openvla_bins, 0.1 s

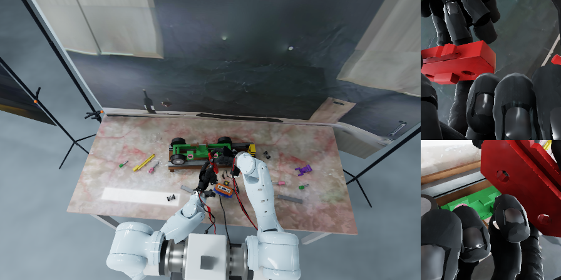R 10 97 1137, -93 29 23, -10 39 -92, 46, tips -41 -111 201, -13 -168 194, -7 -127 125, 12 -123 117, 18 -112 91. L 20 125 1146, 40 -82 -40, 12 -38 92, 45, tips -19 117 214, 2 164 205, 4 121 123, 13 120 110, 29 119 94. Camera 1274, 0 -54 -84

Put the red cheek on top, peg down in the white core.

128 129 129 128 128 128 0 128 128 128 128 128 128 128 128 128 128 128 128 128 128 128 129 127 127 128 128 128 181 119 122 129 121 137 132 128 128 128 128 128 128 128 128 128
